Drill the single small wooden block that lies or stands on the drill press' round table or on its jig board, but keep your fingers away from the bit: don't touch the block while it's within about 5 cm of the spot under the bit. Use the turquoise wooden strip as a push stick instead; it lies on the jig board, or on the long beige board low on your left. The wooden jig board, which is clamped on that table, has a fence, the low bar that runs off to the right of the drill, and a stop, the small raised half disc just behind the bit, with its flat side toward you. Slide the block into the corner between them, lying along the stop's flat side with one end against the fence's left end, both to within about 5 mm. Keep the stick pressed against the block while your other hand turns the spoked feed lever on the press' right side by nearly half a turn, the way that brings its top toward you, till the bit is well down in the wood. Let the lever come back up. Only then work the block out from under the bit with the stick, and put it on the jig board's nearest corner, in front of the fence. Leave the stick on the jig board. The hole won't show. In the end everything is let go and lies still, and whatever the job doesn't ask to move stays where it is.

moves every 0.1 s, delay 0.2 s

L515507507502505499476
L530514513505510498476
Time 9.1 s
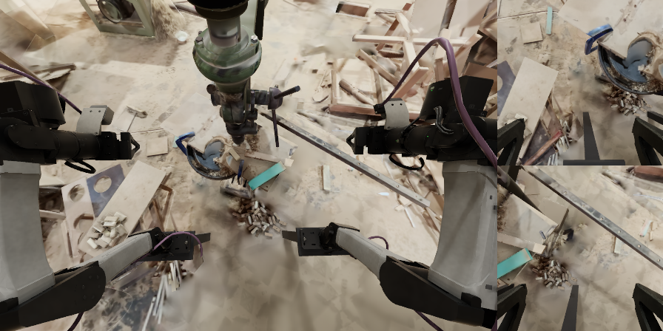C570 R587606309499587550600498506090 L411609304499590543600500502090

L550524517507517497487
L561526518510520496500
L569527518512522495500
L573528518513523493500
L575529518514522493500
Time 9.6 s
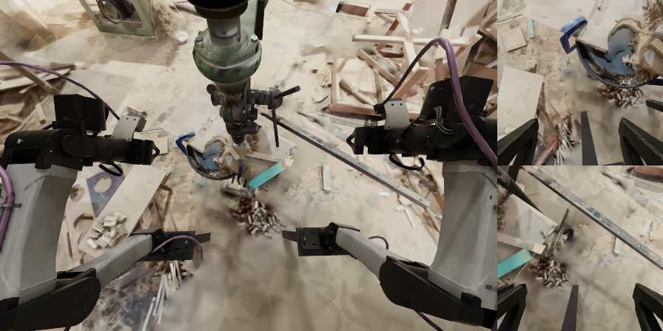C570 R587606309499587550600498506090 L427621306509591541598499482067

L577530517515522492500
L578527515517521491500
L579525514518520489500
L581523511519519487500
L583523509520518486500
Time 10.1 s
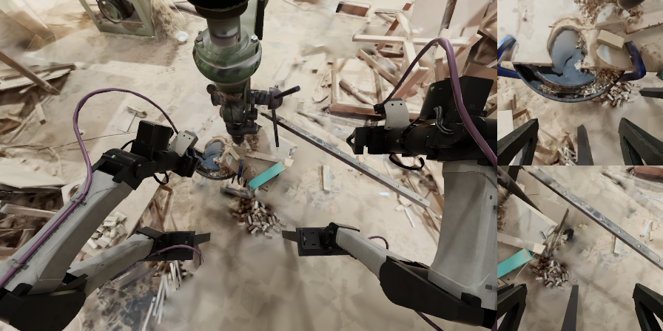C570 R587606309499587550600498506090 L456639307527587542587497450067

L583522504520517485500
L582519501520516483500
L575515498519514483500
L569512495518512482500
L559508493516510484500
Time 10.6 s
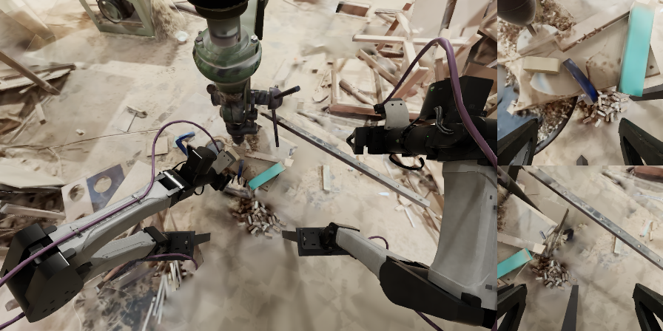C570 R587606309499587550600498506090 L486657301548577542568497427067

L551507492513508485500
L538504494510506488500
L529503496507504491500
L518497500505502493500
L512494503504500494500
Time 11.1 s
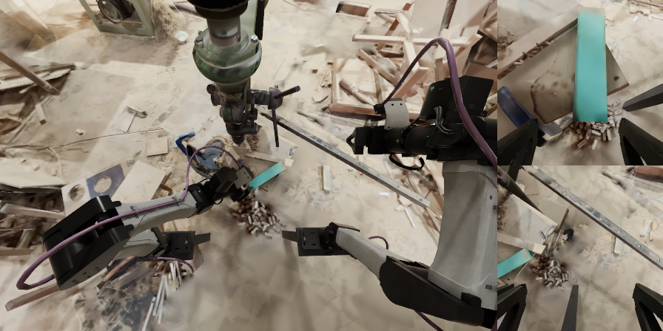C570 R587606309499587550600498506090 L504668294562568540555499417067

L507492504503500495500
L506494503503499496500
L504496502502499497500
L504497502502499498500
L503498501
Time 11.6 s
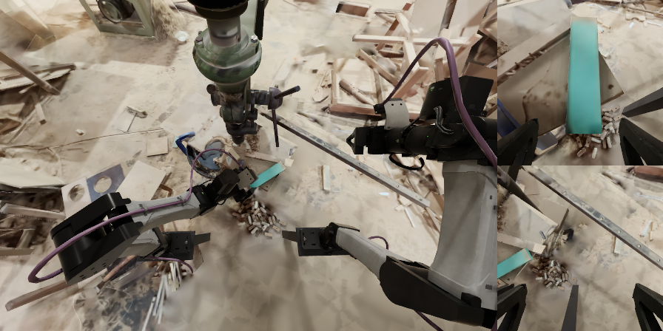C570 R587606309499587550600498506090 L507667295565564541554499416067

L502499500
hold
hold
hold
hold
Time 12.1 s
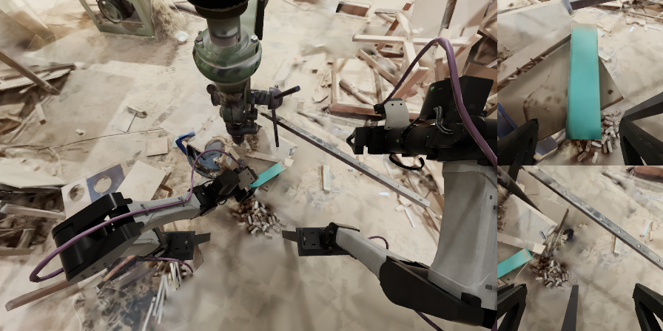C570 R587606309499587550600498506090 L508666295565563542555500416067

L505503501506502496500
L511505503513503491500
L516511506513503491500
L522508512512502492500
L524502516509501493500
L523501517506500494500
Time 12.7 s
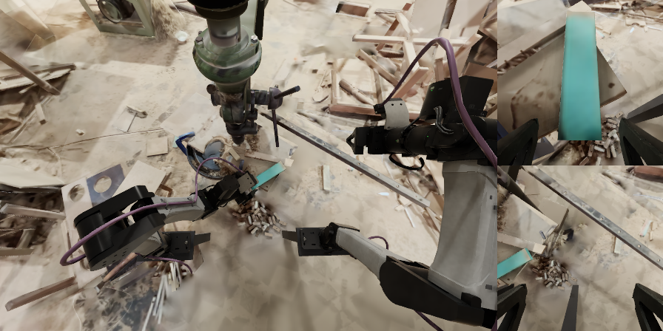C570 R587606309499587550600498506090 L508674294567559544553502415067

L517500513504501496500
L511502509503501499500
L506499508
L505496508
L504494509503499499500
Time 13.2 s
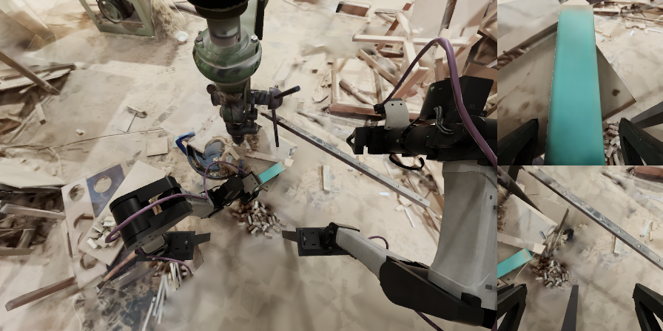C570 R587606309499587550600498506090 L513679296569557544552503415066

L504494509503499499500
L505494508503500499500
L504494509503499499500
L505494508
L503494507
L501496506
L500497505
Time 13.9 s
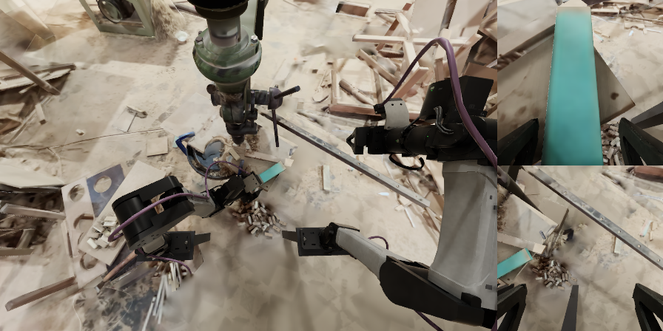C570 R587606309499587550600498506090 L514679296570557544552503414066

L499497505
L499497505
L499497505
L499497505
L499498505
L499497505
L499498504
L499498504
L499498504
L499498504
R500500500500500500460 L499498504501499499460
R500500500500500500460 L499498504501499500460
R500500500500500500479 L501501496499501499460
L503506485496505500460
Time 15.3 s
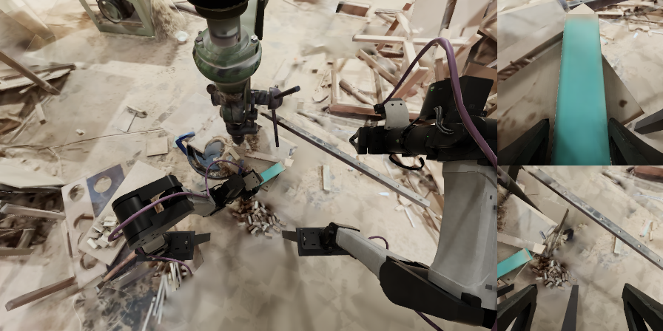C570 R587606309499587550600498506061 L514677300568555549555506417046

L504506484495506500460
L503506484495505500460
R488494501499507513500 L499502485494503502490
R476488503498515527500 L494498486492501505490
R465478506496521539500 L480491488489493508490
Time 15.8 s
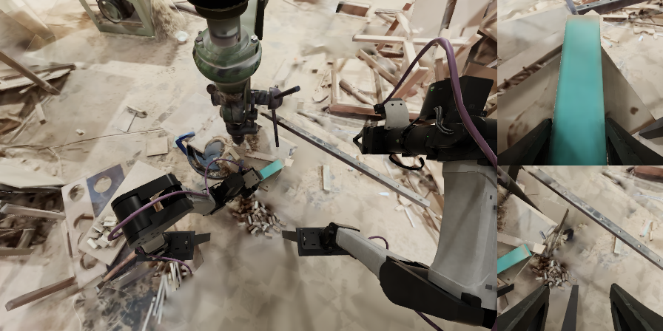C570 R587606309498587549600499505051 L514677301568554549555507417044

R458472506495525547500 L469484488486486510490
R454468506491526551500 L445482485484471510490
R452467505487526554500 L423486482482457512490
R451465506483524554500 L408491480485451511490
R451464506480522554500 L402492482488448510490
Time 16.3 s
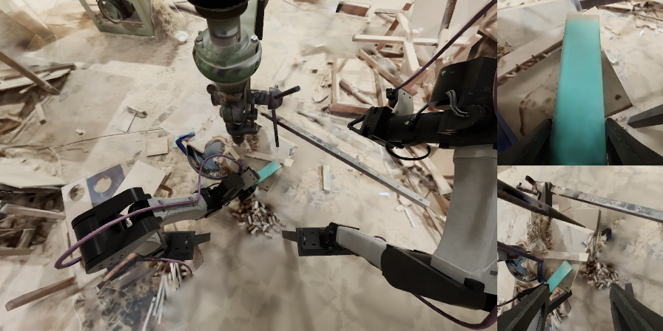C570 R577598313474582551589541479051 L507669296560563550564500423044

R451464504475519553500 L409496481492455509490
R451463502472517553500 L418498480495462508490
R454463501469513551500 L442509483496476508490
R456463500467511550500 L460518488495486507490
R461464503470507544500 L475523499497492507490
